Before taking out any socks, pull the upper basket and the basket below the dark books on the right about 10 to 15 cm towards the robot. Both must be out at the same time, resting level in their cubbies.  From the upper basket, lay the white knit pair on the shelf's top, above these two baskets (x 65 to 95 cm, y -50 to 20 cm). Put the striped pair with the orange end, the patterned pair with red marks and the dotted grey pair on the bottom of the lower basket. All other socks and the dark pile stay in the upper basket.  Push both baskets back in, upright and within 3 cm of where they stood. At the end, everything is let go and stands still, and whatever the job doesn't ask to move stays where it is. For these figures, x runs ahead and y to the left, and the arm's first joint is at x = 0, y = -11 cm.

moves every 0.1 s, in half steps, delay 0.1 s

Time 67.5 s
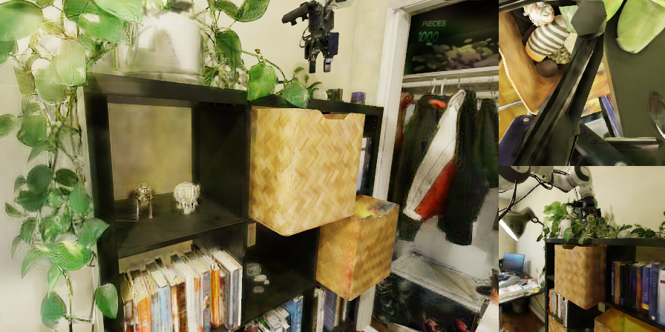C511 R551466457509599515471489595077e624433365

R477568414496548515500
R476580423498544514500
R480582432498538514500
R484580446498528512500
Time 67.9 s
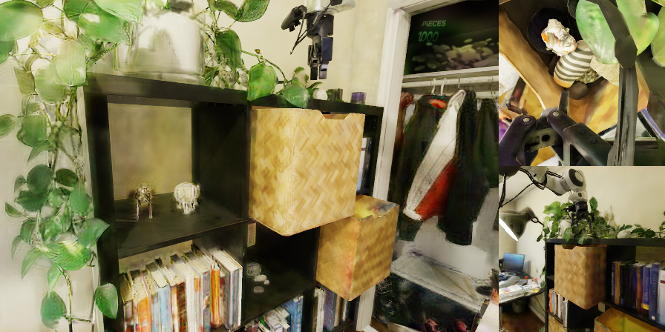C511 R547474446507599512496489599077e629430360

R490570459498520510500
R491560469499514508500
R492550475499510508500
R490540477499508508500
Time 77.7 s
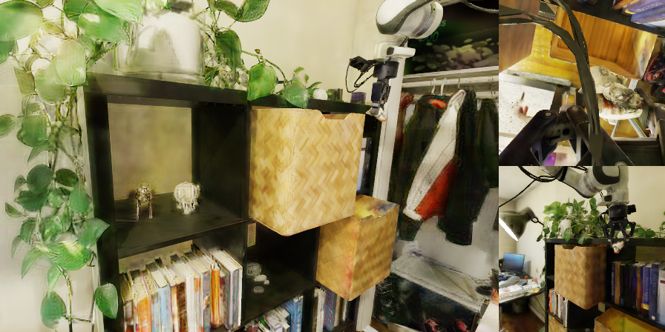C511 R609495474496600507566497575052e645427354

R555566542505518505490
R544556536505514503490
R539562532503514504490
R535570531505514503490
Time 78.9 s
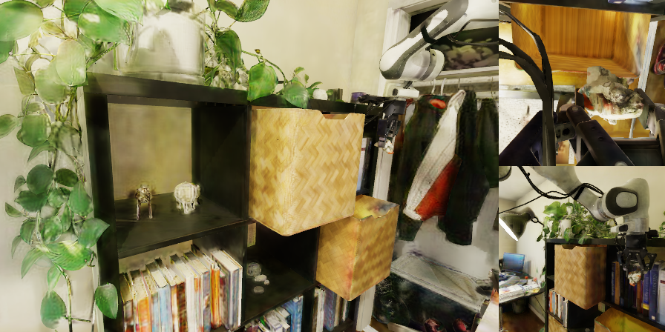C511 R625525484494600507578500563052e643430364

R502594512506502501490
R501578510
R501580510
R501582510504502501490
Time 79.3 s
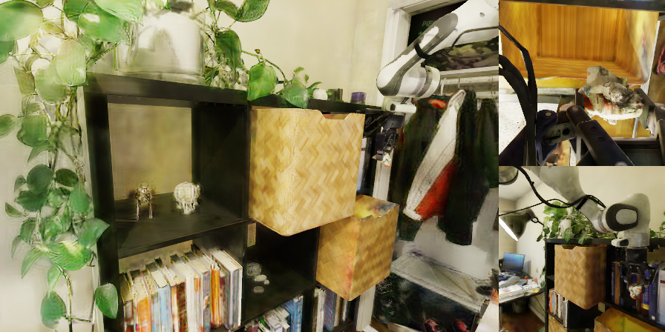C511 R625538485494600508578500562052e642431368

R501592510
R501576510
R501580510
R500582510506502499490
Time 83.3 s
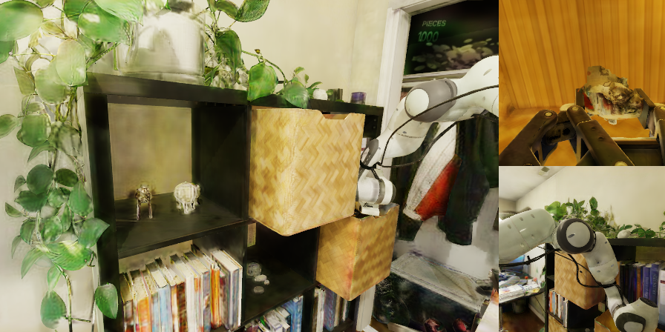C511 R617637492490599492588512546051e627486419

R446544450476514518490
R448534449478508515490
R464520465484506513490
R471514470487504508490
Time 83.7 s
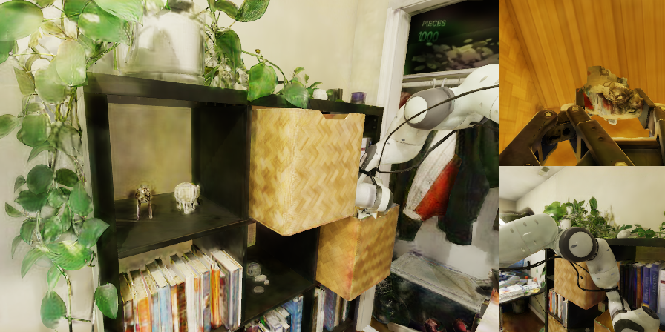C511 R610644484481596481589525538051e628491420

R475510471489502508490
R475508471489502506490
R476508473489502506490
R480506477491502505490
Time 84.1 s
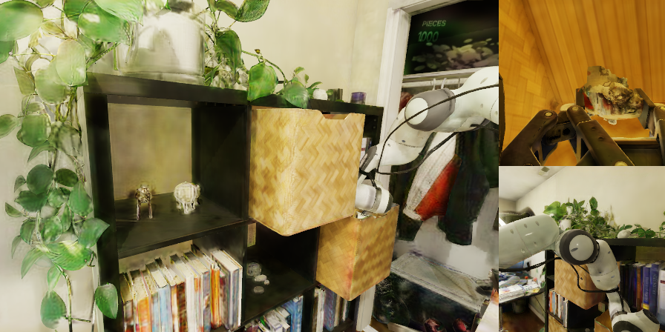C511 R607645480477594476589531535051e629493421

R483506480492502503490
R485506482492500503490e490508500
R487506482492500503490
R487508482492500503490
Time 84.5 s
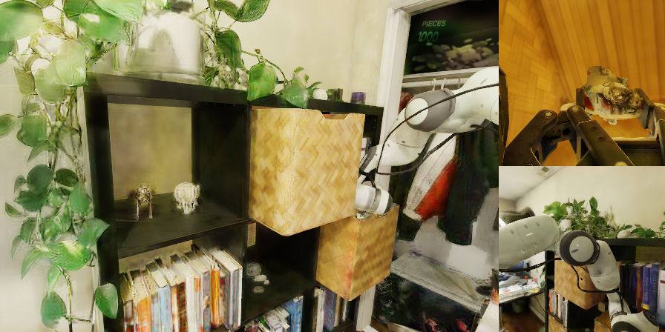C511 R605646477473593473588534532051e630493421

R492508485
R495506491
R495506495
R497504496
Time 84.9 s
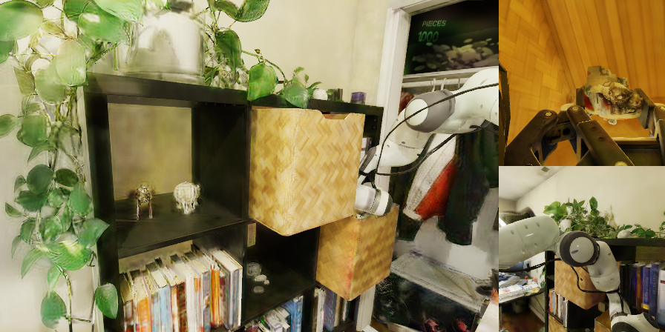C511 R604646476472592472588536530051e630494421

R497504496
R497504496
R497504496
hold
hold
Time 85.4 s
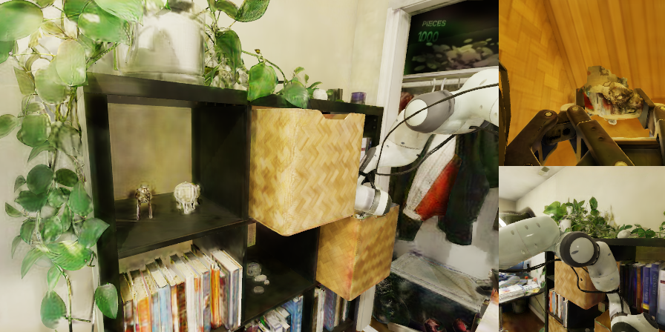C511 R603647475472591471588537531051e629494421

R504500499
R506500501
R504498501
hold
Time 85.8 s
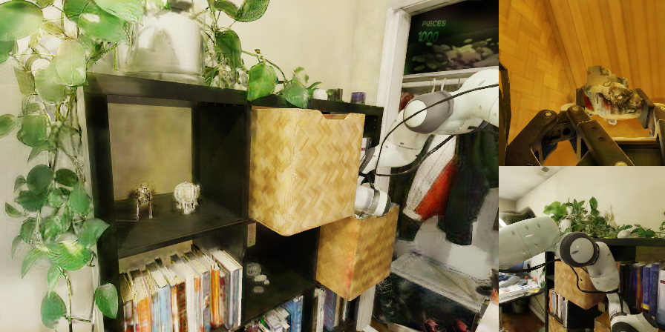C511 R603647475473592471588536531051e629494421

hold
hold
hold
R500500498500500500520
R500500498500500500520
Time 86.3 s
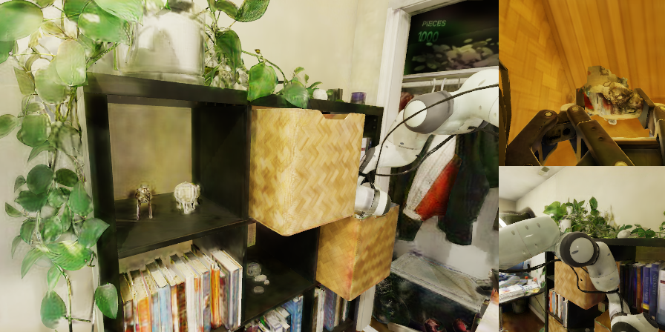C511 R603647475473592471588536531051e629494421

R500500500500500500520
R500500500500500500512
hold
hold
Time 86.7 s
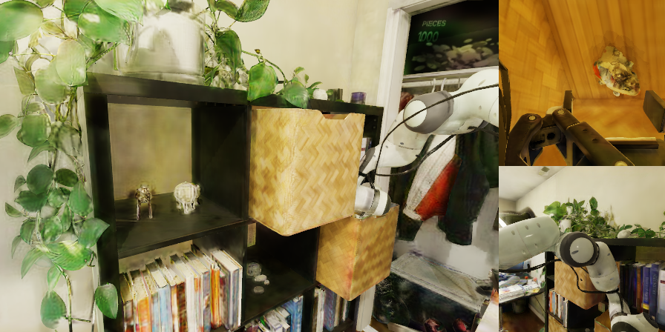C511 R603647475473592471588536531071e629494421

hold
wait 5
R516494524509498495500
R534488549517496489500
R540484561520496487500
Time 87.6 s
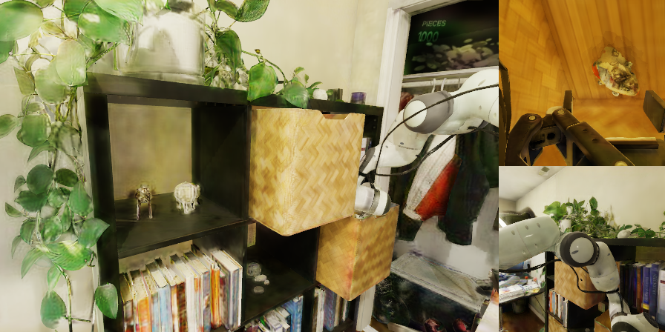C511 R604647476473592472588535532071e628494421

R547476570526492482500
R552470573529490479500
R549468567527490480500
R547458560525486478500
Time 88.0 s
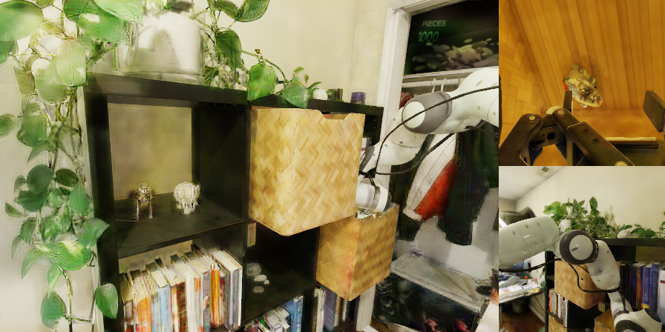C511 R610644487480596481589525537071e627493420

R549450553525484476500
R546444536521482477500
R541442516519480479500
R541448488513480482500
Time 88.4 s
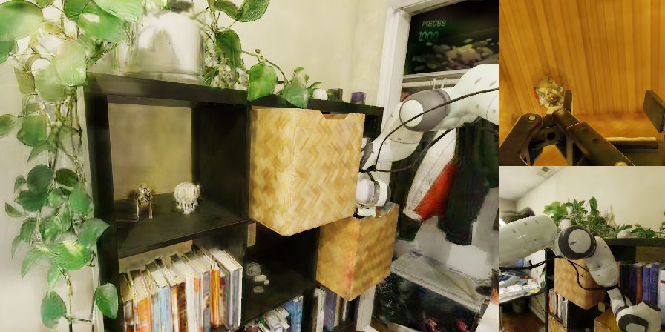C511 R616639496491599491588513545071e624490419

R540454470512478486500
R542462455512478488500
R543466449513480492500
R537466450516484496500
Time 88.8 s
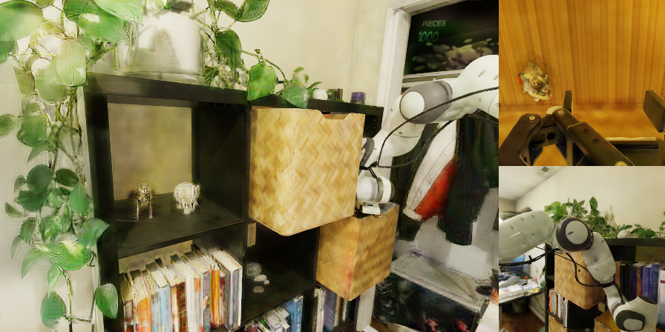C511 R621635495497600496584505554071e623485417

R527462453518488499500
R511452466521490507500
R496442476522494513500
R490428487520498515500
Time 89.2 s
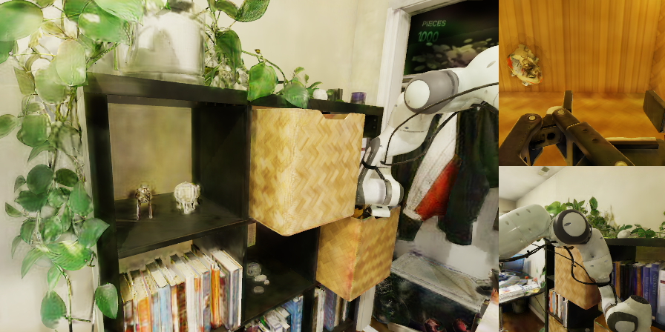C511 R625632491498600504581499558071e624479415

R487416496518500513500
R488406498512502510500
R489400496507502507500
R494394487
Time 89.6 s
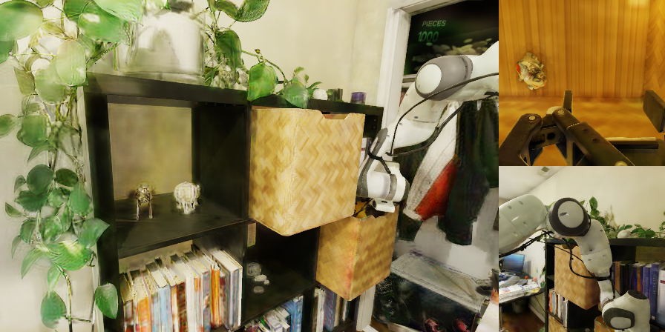C511 R625625492493599510581500558071e629473414

R499392480498500502500
R506380471496498499500
R513370464493498497500
R512354460495498497500
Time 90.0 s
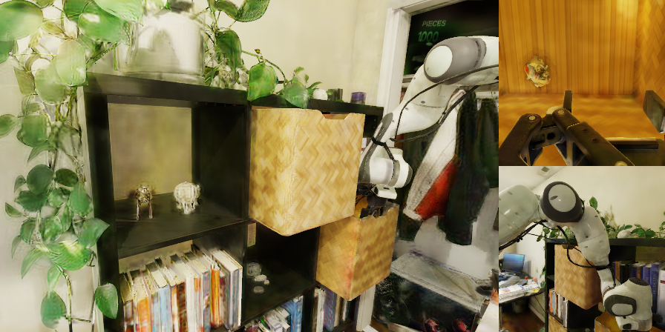C511 R625610494492599511581500558071e630462408

R510342458
R504334459
R500330458
R495330456
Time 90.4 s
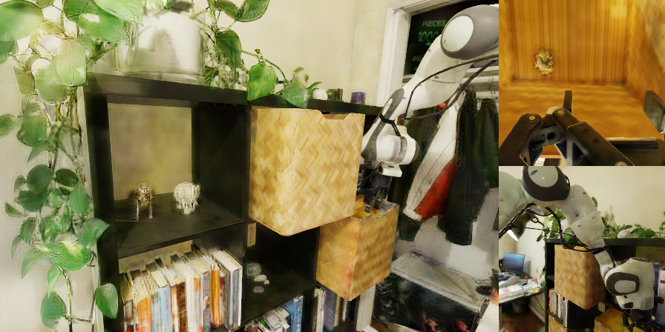C511 R626588493492599510580500560071e631449397

R495334456
R498336458
R498338460
R498340462
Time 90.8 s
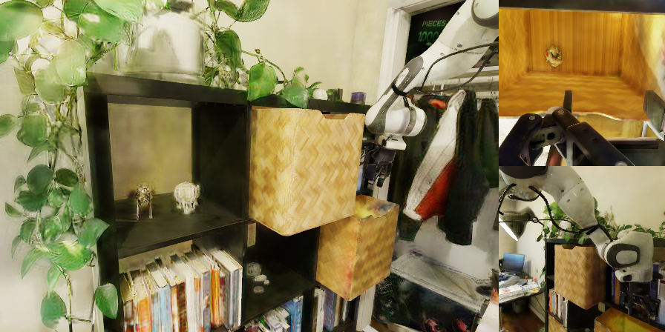C511 R624567491492599510580501560071e634439385

R499340464
R499340470
R500340476
R495342479
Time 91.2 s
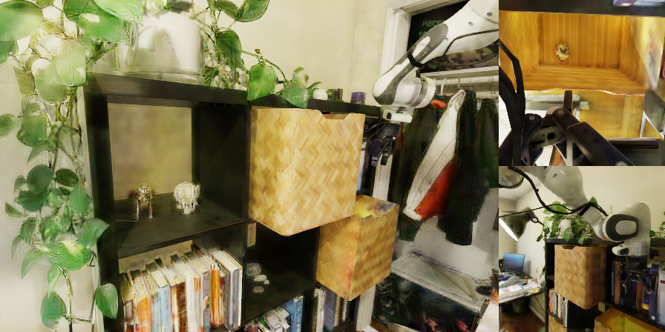C511 R623540487491599509580502560071e640432370

R491344479501502494500
R474350474501498494500
R459354468503496493500
R439368459503492491500
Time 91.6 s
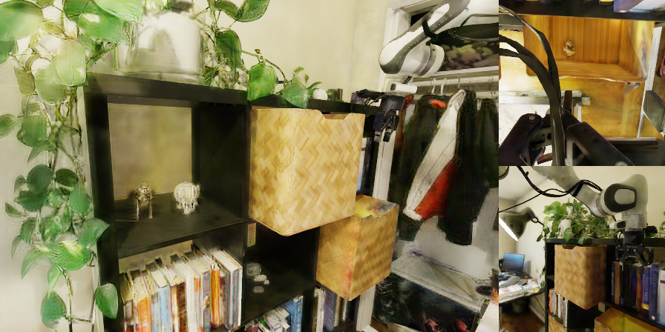C511 R620517483490599508579503562071e644429361

R426378453503490491500
R411396447502486490500
R404408444502484490500
R413428446502486490500
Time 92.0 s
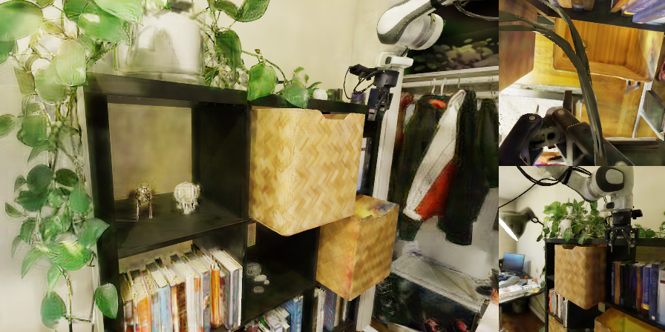C511 R607499475490599507573502568071e645428355

R424444453502488490500
R435454457505490491500
R460468474505494491500
R459474472505494491500
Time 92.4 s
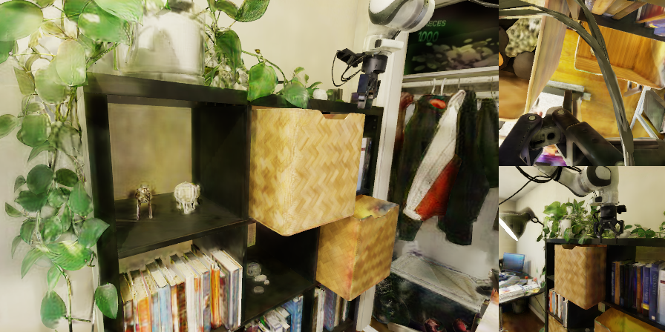C511 R593491467491599506566501575071e645427352

R452476465505494491500
R441476456505492491500
R454480466505496493500
R454484464505496493500
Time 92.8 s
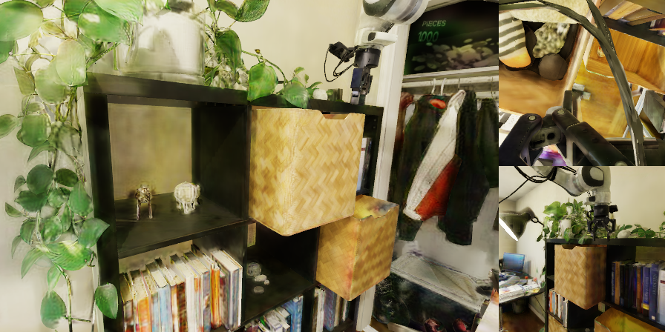C511 R584489460492600505561501580071e644427351

R454488461505496493500
R444490454505494493500
R456492464505496493500
R454496461505496493500
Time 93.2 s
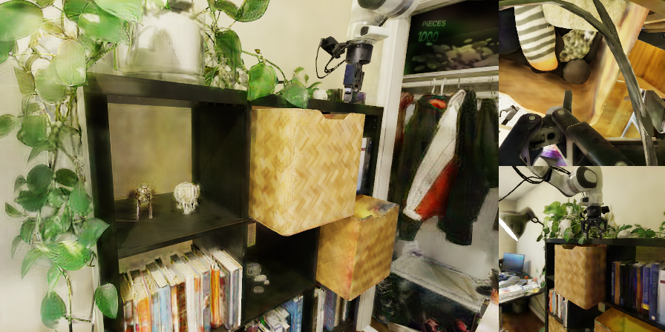C511 R575488454493600504556501583071e643427350

R453502459505496493500
R449504455505496493500e487500480
R458506462505498493500e487500480
R469520472505500495500
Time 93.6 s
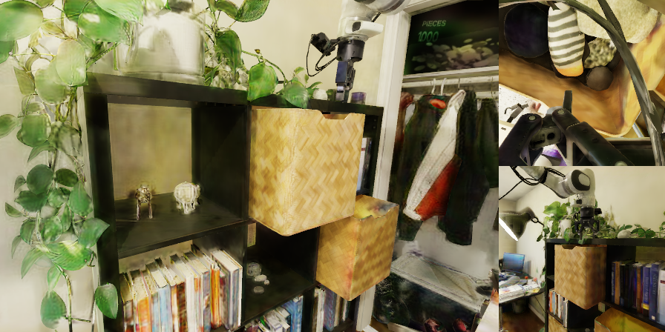C511 R566488446494600504551500586071e642427349

R483532482506502497500
R491538491504502497500
R491538497506504499500
R488532502506504501500
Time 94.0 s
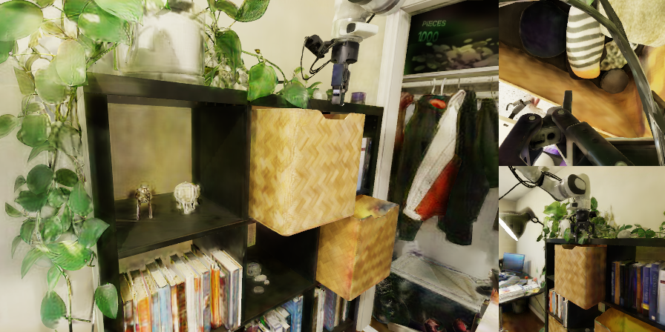C511 R562491442497600502548499588071e641427348

R486528504509504503500
R487524506509504503500
R487524506509504503500
R486522504509504503500
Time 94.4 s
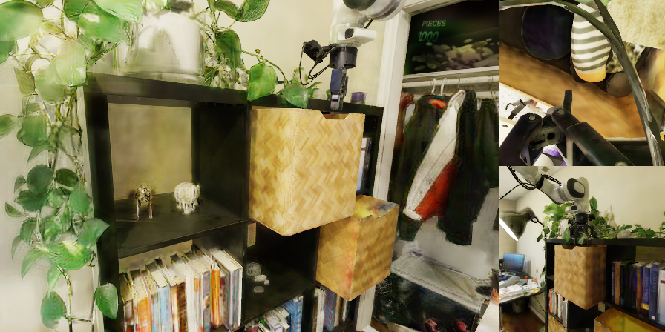C511 R561494441497600502547499588071e640427347

R486522504509504503500
R489516506509506503500
R491512507507506503500e494500487
R493508509507506503500e494500487
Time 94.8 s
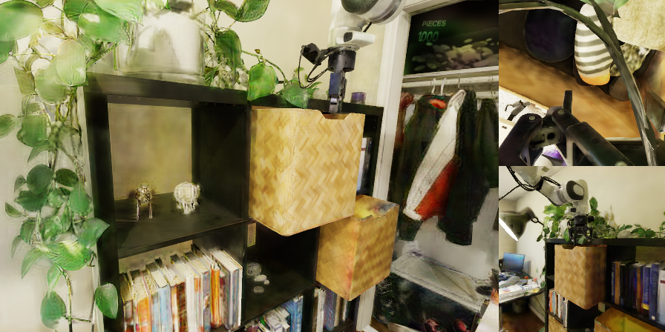C511 R560497440498600502546499589071e640427347

R494506511507506503500
R496506511507506503500
R494504511507506505500
R495504507505506503500
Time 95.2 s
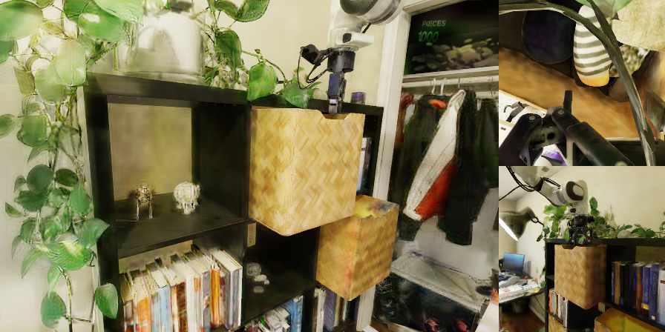C511 R560497440498600503547498588071e639427347

hold
hold
hold
R502498498
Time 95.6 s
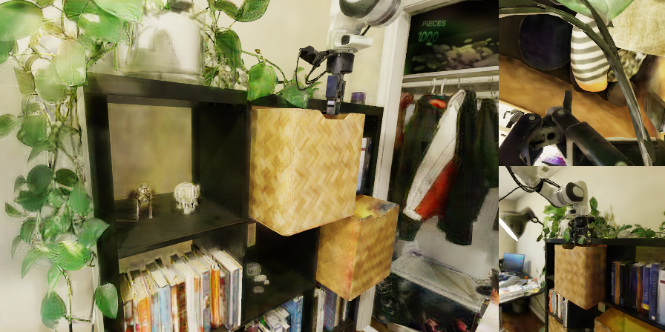C511 R559498441497600505549497587071e639427346

R504498497
hold
hold
hold
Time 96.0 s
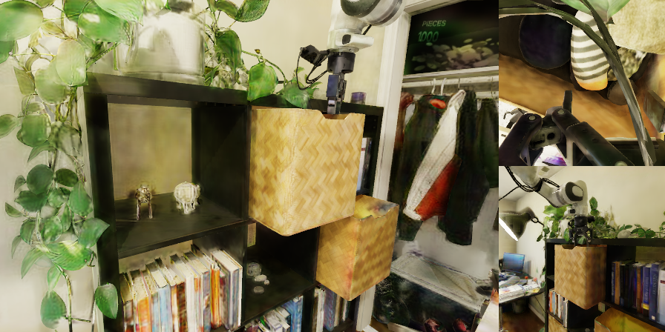C511 R559498441496600505549497587071e639427346

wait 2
R490528503500492502500
R482558503499486504500
R478578503497480505500
R482568503496482503500
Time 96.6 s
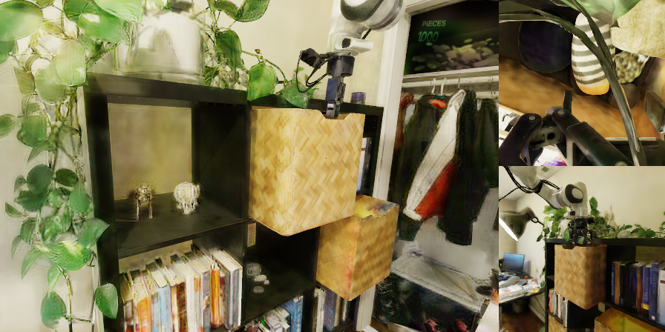C511 R558501441495600506548498588071e639427346

R484562504496486503500
R486552504498488502500
R486546504498490502500
R488542504498490500500
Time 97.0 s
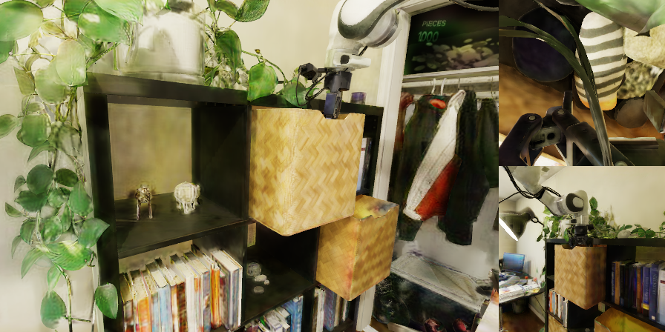C511 R557511441493600504544499590071e639427347

R488536502498492500500
R488530502498492500500
R488526502500492500500
R486524502500492500500
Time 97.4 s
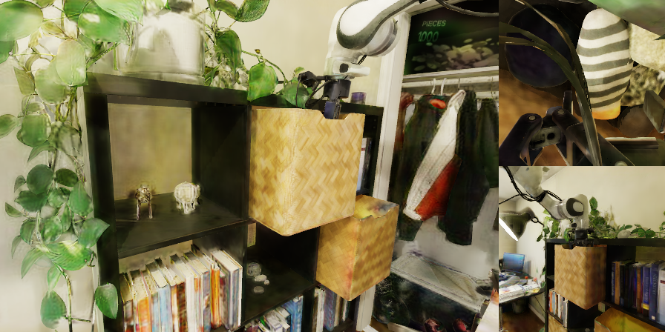C511 R557516442493600504544499590071e638427348

R486524502500492500500
R488524502498492500500
R488520504498492500500
R488514504498492500500
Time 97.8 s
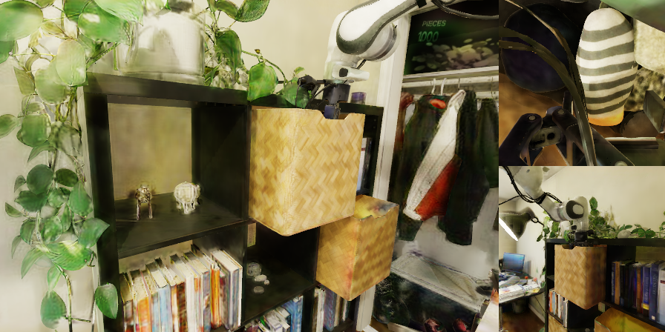C511 R557518442493600504543499590071e638427349

R488508504498492500500
R490506501498492500500
R490506501498492500500
R490504501500494500500
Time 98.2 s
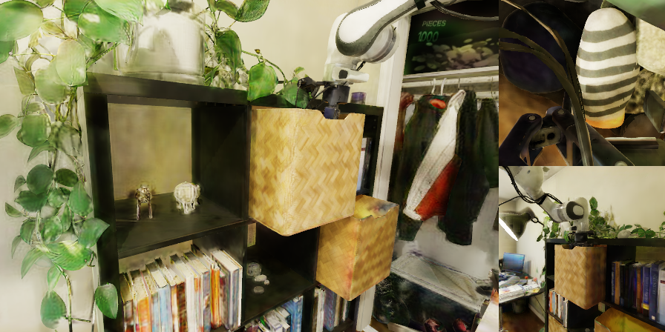C511 R557519442493600504543499590071e638427349

R490502503
R492500503
R497498505
R499496504
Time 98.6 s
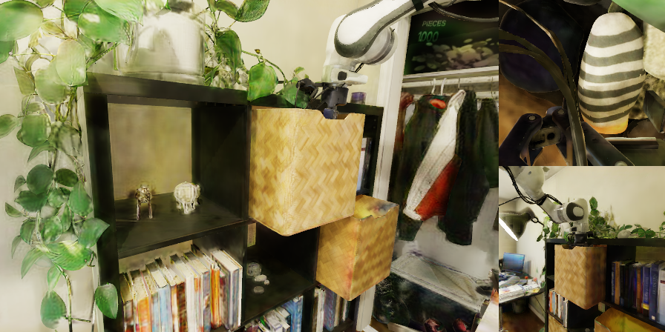C511 R556520441493600504540500592071e637427350

R501496506
R501496504
hold
hold
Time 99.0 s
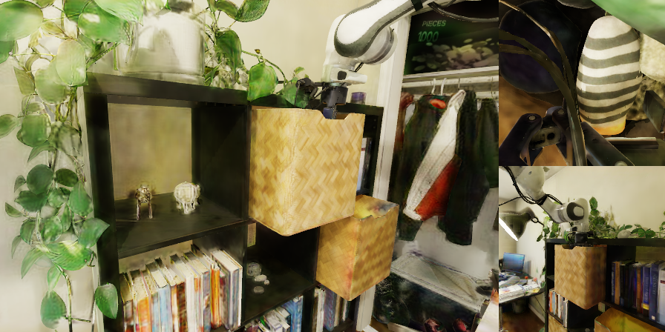C511 R555520442492600504540500592071e637427350

hold
hold
R502502500500500498460
R502504500500500498460
R502504500500500498460
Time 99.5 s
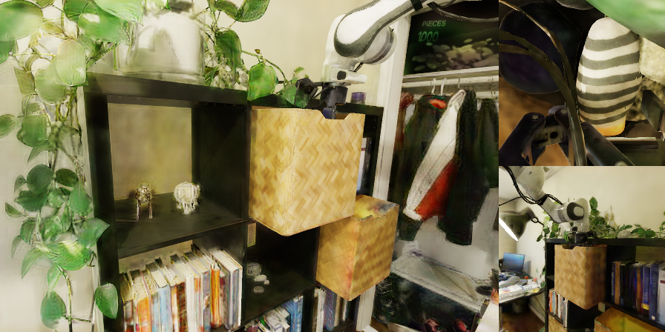C511 R555520442492600504540500592062e637428351

R504502499500500498460
R506454497500500498460
R509406495500500498460
R511362490500504498460
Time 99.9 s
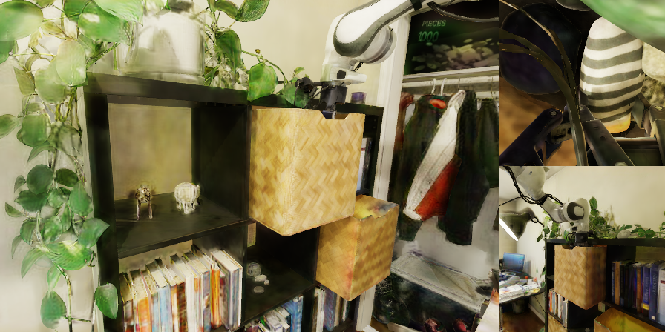C511 R555518442492600504540500592045e637427350

R514334488500508500460
R532334495502516500490
R547344505502522500490
R566396522500524500490
